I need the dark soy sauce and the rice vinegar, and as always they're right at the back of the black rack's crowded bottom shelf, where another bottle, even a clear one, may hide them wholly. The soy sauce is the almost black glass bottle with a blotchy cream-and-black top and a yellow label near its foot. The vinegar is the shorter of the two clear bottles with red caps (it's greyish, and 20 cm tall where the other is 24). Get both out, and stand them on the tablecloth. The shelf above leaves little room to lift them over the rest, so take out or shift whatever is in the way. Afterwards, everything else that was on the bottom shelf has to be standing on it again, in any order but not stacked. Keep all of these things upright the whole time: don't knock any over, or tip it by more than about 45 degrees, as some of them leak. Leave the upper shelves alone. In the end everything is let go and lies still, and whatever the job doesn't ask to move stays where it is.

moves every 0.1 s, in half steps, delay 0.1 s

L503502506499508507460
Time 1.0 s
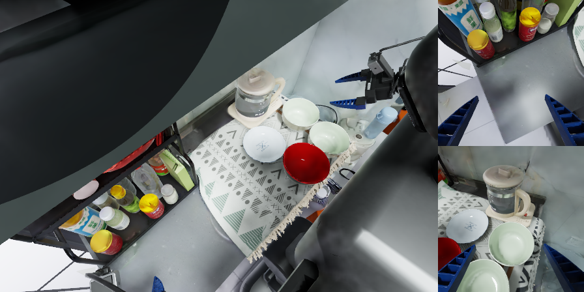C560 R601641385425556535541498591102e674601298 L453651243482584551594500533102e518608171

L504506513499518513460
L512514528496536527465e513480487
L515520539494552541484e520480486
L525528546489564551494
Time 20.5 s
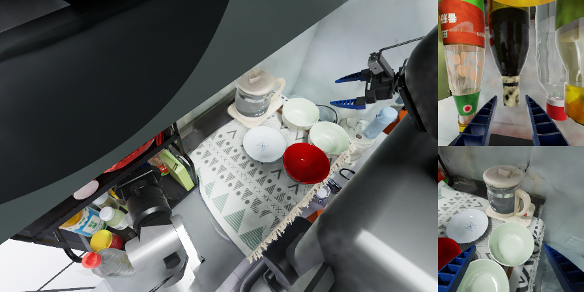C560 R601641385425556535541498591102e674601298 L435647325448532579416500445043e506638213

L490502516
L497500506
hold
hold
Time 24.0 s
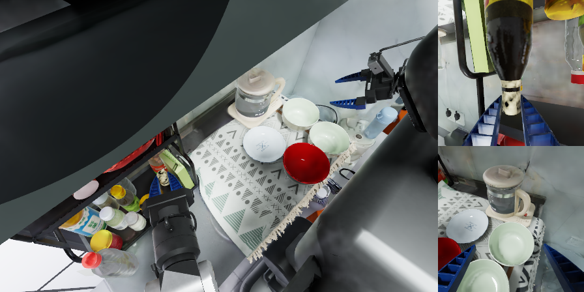C560 R601641385425556535541498591102e674601298 L465639309468529590406500466026e512623184

L609518480496522499490
L616520512499524499490
L617524535499522499490
L611522561500520497490
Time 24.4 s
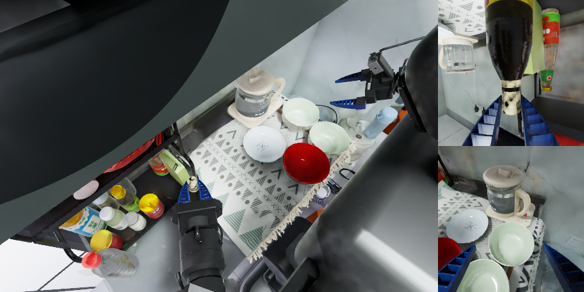C560 R601641385425556535541498591102e674601298 L484641307480530593402498480026e514615177

L606516575500520497490
L597514586501520499490
L591514593501518499490
L575510584501514499490
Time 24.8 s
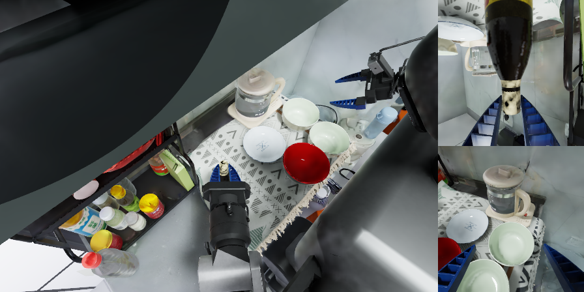C560 R601641385425556535541498591102e674601298 L508646323495531595400498495026e518629190

L562506568503512497490
L536514540500508497490e498520540
L520520519
L509516506
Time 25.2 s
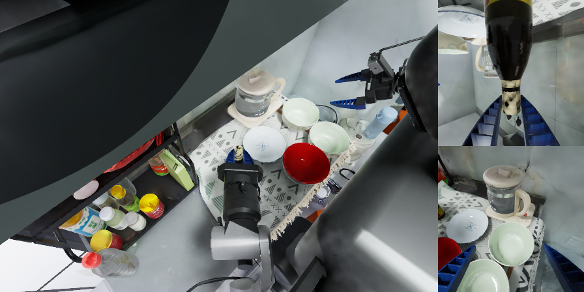C560 R601641385425556535541498591102e674601298 L517648334502530595400500502026e519637202

L506506503
L504502501
L504502501
L504502501
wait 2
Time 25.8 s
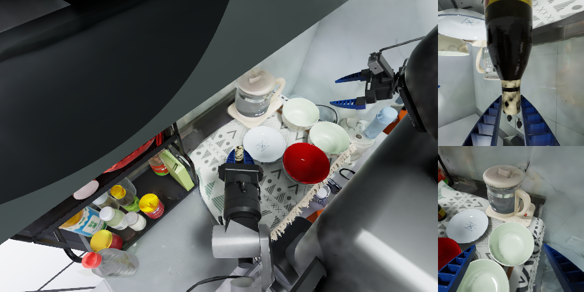C560 R601641385425556535541498591102e674601298 L518649335502530595400500502026e519638202

hold
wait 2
L500500500500500500518
L500500500500500500518
L497502483499498501513
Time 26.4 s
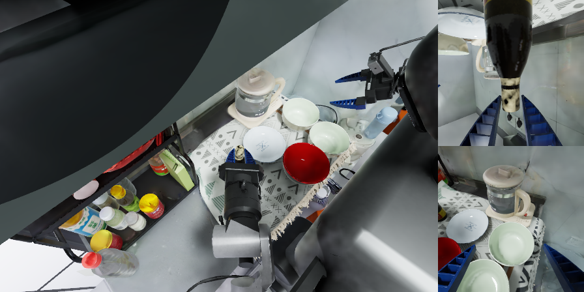C560 R601641385425556535541498591102e674601298 L518649335502530595400500502036e520637202

L492500468499496501500
L469496445500490500500
L449494429503484500500
L417492428501478499500
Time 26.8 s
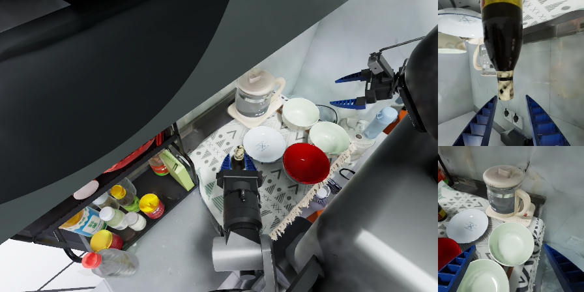C560 R601641385425556535541498591102e674601298 L516647330499528596400499499043e521635196

L392492437500474500500
L375486451501472501500
L372488460501470501500
L368490467501470501500
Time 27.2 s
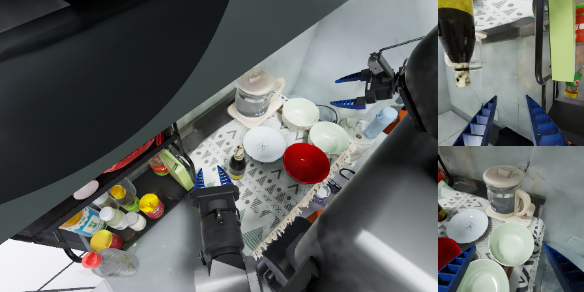C560 R601641385425556535541498591102e674601298 L492643317479526594402500479043e522627186

L368492472503470500500e485504507
L365492478503472503500
L365494481501472504500
L364496482501472501500
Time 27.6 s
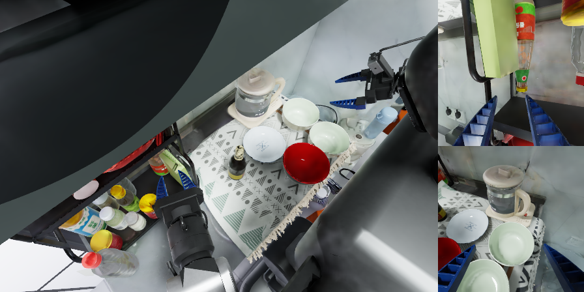C560 R601641385425556535541498591102e674601298 L468641312462523590408500461043e520628187

L365498484503472500500
L375498485503472503500
L387498488501474501500
L422500491503484500500
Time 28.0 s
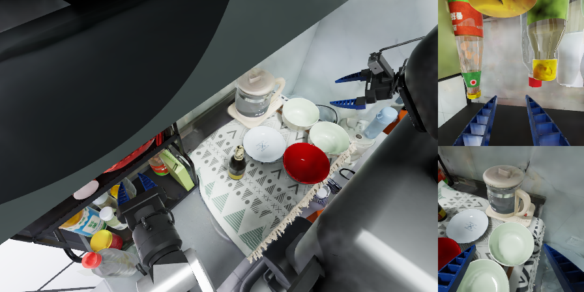C560 R601641385425556535541498591102e674601298 L439641308443521579419499442043e515634196

L450498494501490501500
L476504496
L490502499
L496502499
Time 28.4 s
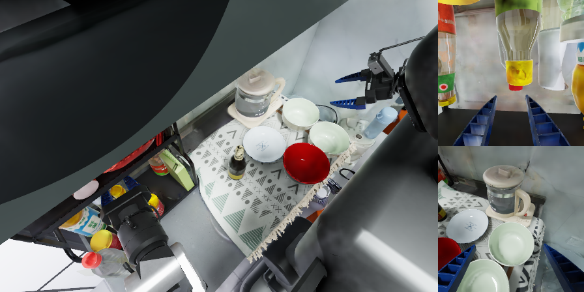C560 R601641385425556535541498591102e674601298 L430640307438520576423499437043e513636201

hold
L497502497
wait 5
L490504507500500500492
L482506513499500499492
L468506533500500500495
L460510547
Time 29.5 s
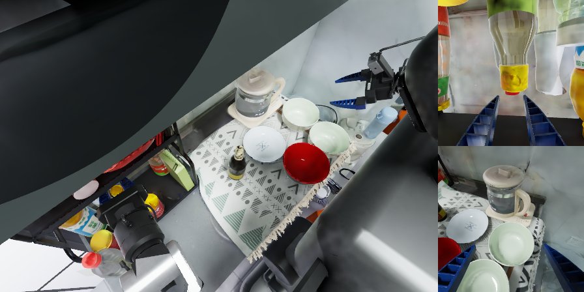C560 R601641385425556535541498591102e674601298 L426642309437521575423500436036e510636203

L468508542
L479504530
L492502517
L499498507
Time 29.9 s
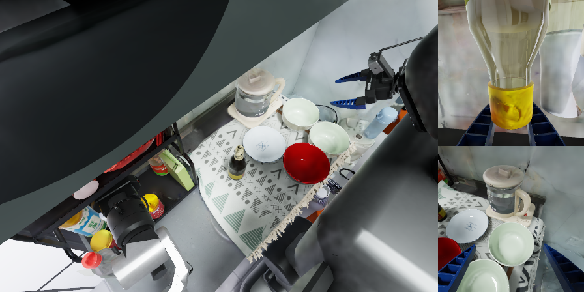C560 R601641385425556535541498591102e674601298 L420644315437521575423500436036e505636210

hold
hold
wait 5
L501500501501502501480
L501500501501502501480
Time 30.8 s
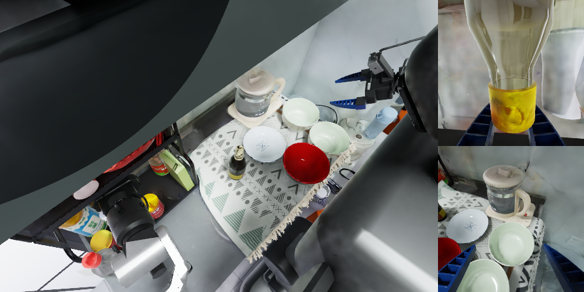C560 R601641385425556535541498591102e674601298 L420643316438520575423500436032e504636210

L499502499500500500488
L499502499500500500489
L500494500500500500489
L500486500
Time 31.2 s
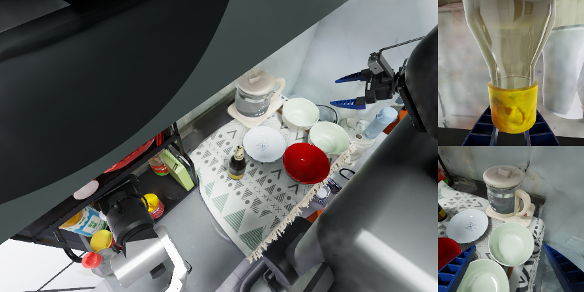C560 R601641385425556535541498591102e674601298 L420643316438520576423499437028e504636210

L500480500
L500472500
L499474501
L497478503
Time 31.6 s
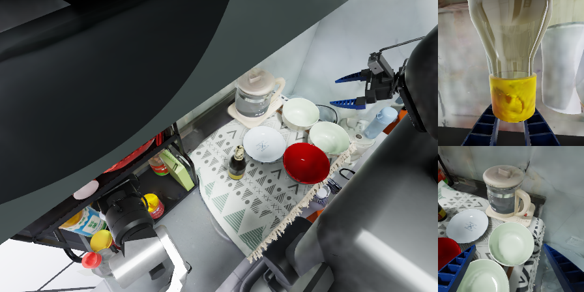C560 R601641385425556535541498591102e674601298 L421642316438522575423499436028e504636210

L497484503
L499484501
L499486501
L499486501
L499490501
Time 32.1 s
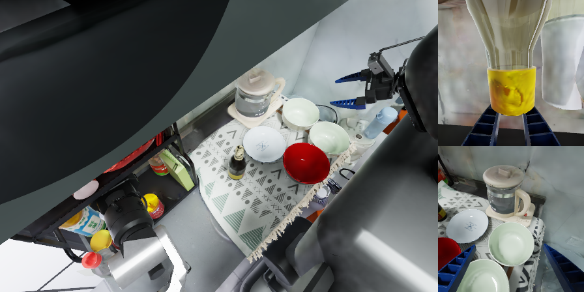C560 R601641385425556535541498591102e674601298 L420641316438521575423499436028e503636210

L500492503
L500496503
hold
hold
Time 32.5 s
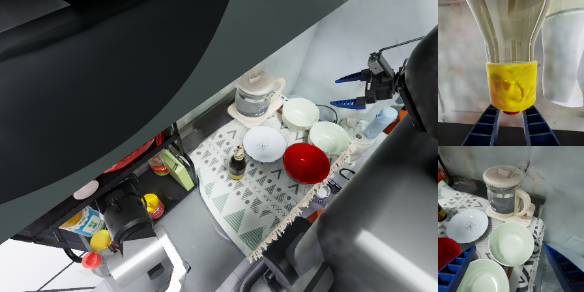C560 R601641385425556535541498591102e674601298 L420639316438520576423499437028e503636210

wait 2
L511502508
L523504517500502500490
L556504529500508497490
L581506534499512499490
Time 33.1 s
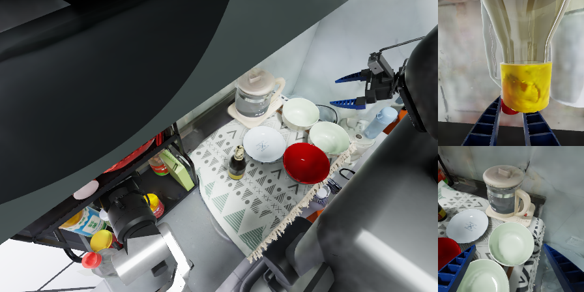C560 R601641385425556535541498591102e674601298 L424639318439520576422500437028e506637210

L611502518500516500490
L627498495500518500490
L620496468499518499490
L608494454499518499490
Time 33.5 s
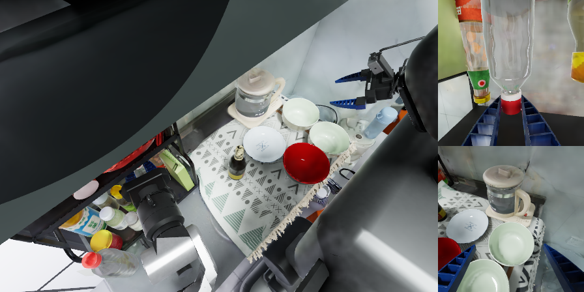C560 R601641385425556535541498591102e674601298 L446638320448519583415500447028e514637204

L591494443497516500490
L582498438499514499490
L583504444499514499490
L590510453496514499490
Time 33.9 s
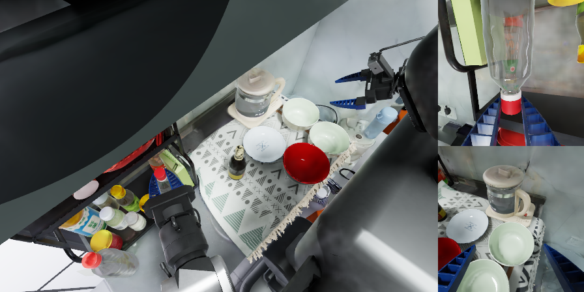C560 R601641385425556535541498591102e674601298 L464636309457519588410500457028e522629188

L609518486497518497490
L620524511499520499490
L619528541499520499490
L611528561500520497490
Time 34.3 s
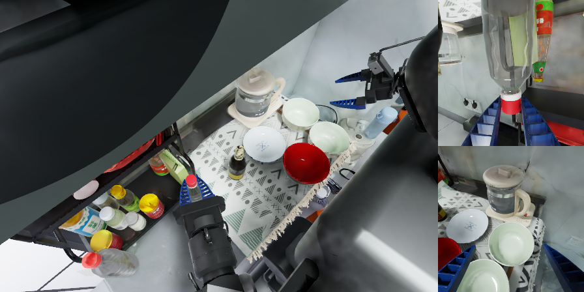C560 R601641385425556535541498591102e674601298 L486639308469520593405498469027e528622180

L584520565501516496490
L562516560500512497490
L535516536500508500490
L517520517
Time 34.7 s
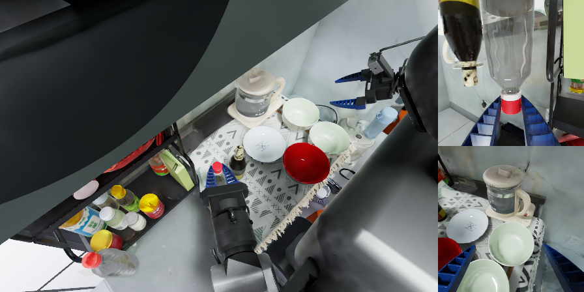C560 R601641385425556535541498591102e674601298 L501643320479521596402500479028e531629187

L507516504e510504507
L506504503
L503504500
L501504499
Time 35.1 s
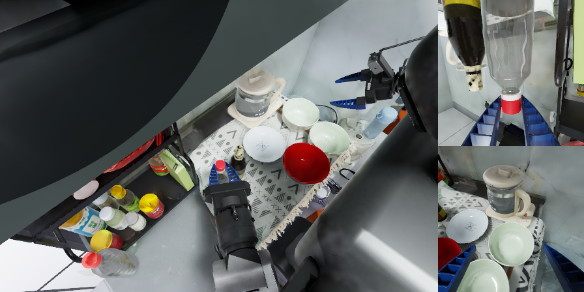C560 R601641385425556535541498591102e674601298 L503645321480520596402499480028e531630189

L501504499
L501504499
L501504499
L501504499
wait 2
L501502499500500500518
L500502500500500500518
L500500486500498500513
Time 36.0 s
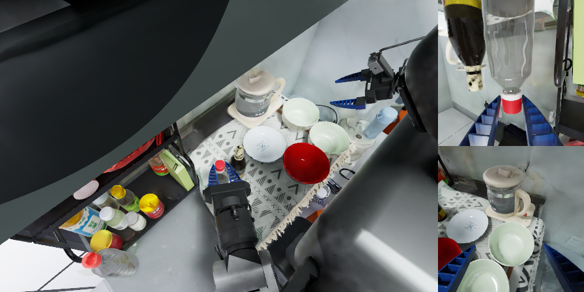C560 R601641385425556535541498591102e674601298 L503645321480520596402499480037e532630188

L501500473503496500500
L488498438503490500500
L476496410501484501500
L452496397503476503500
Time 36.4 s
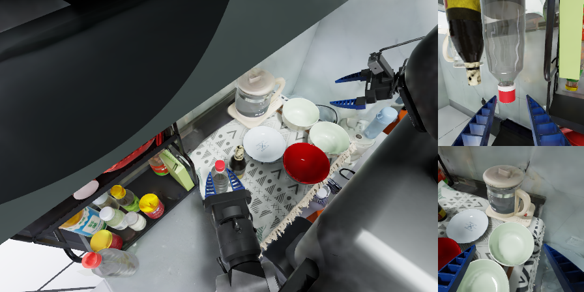C560 R601641385425556535541498591102e674601298 L501644313475518595403500474045e535624182

L433498396504472501500
L418500401504472501500
L411500405503472503500
L408498408501470504500
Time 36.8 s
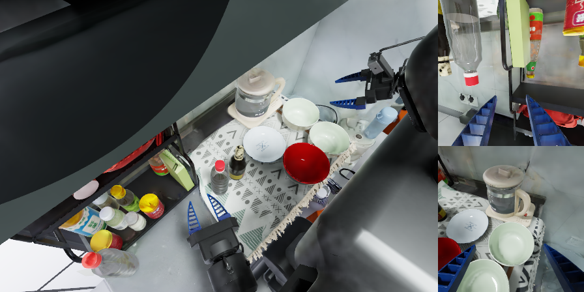C560 R601641385425556535541498591102e674601298 L486642292456513589410501456045e542611173

L405498411503470503500
L404496412503470503500
L403494414503470506500
L403494414504470504500
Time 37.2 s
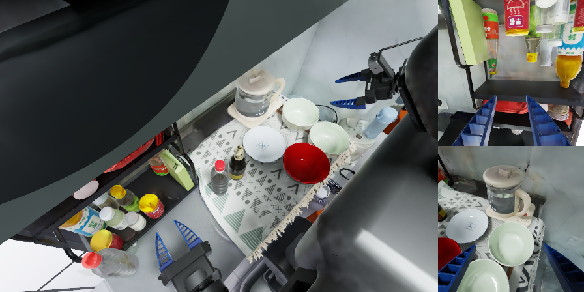C560 R601641385425556535541498591102e674601298 L467641274438510578422500438045e547607172

L403494414504470504500
L410492424503472506500
L418492432503476506500
L443494453503484503500
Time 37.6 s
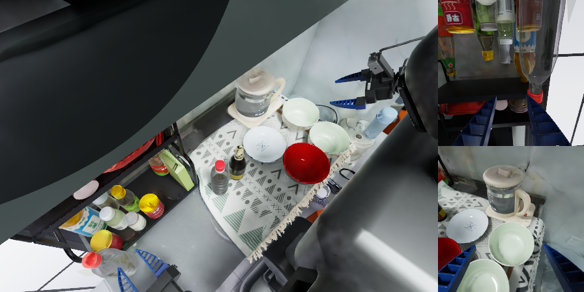C560 R601641385425556535541498591102e674601298 L448640257423506564436500423045e549610174

L464496471501490501500
L483498486
L493498496
hold
